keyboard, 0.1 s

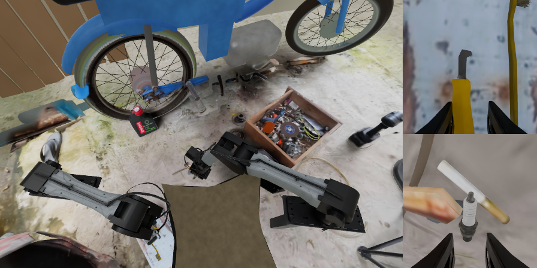R -58 993 311, -28 96 -3, 85 23 -48, 31. L -261 949 40, 25 92 -31, -73 -3 -68, 34. Camera 1030, -3 87 50, 100 3 0

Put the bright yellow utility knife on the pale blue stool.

R> a2 f3 w1 x1 L> r10
